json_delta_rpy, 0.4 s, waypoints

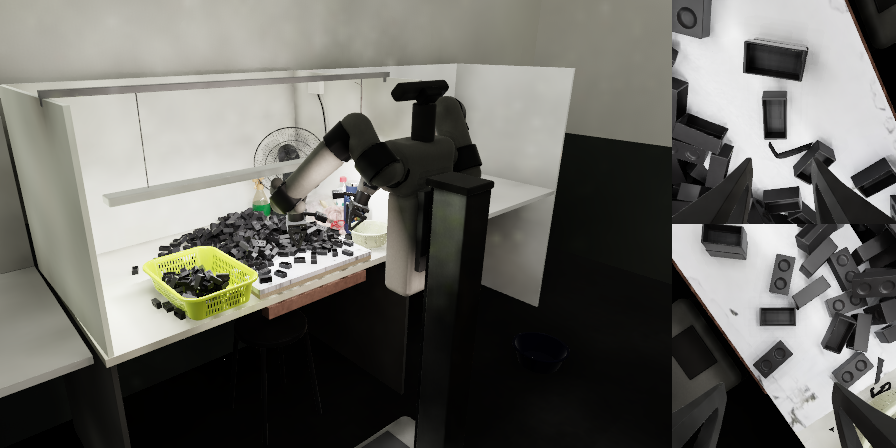R 450 -167 117, 23 33 -92, 83 -56 0, 68. L 504 32 79, -1 -5 -100, -85 52 -2, 37. Camera -848 990 753, 72 -60 -34, -64 -77 0

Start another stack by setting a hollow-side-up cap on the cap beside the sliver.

{"right": {"position": {"x": -6.8, "y": -11.5, "z": 0.3}, "rotation": {"roll": 1.0, "pitch": -0.9, "yaw": 0.8}, "grip": 0.77}, "left": {"position": {"x": 1.4, "y": -10.2, "z": -9.7}, "rotation": {"roll": 2.1, "pitch": 0.3, "yaw": -0.4}, "grip": 0.42}}
